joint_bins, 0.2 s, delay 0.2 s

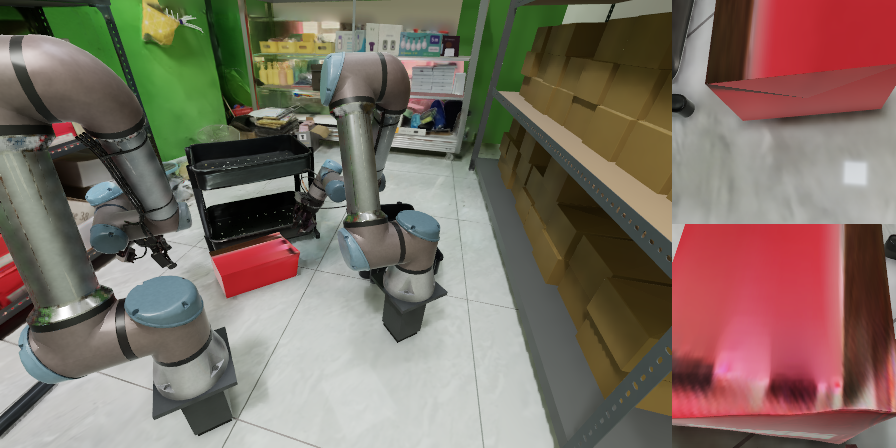R joints 79 -62 130 -159 -59 70, 498 -124 160, 13 49 -86, 97 12 21, 42. L joints 87 -74 137 -166 -106 -98, 455 336 203, 20 -28 -94, -98 -9 -18, 87. Camera -499 191 835, 76 -38 -53, -44 -90 0

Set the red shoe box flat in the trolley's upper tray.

128 128 128 128 128 128 122 124 137 131 112 123 122 255
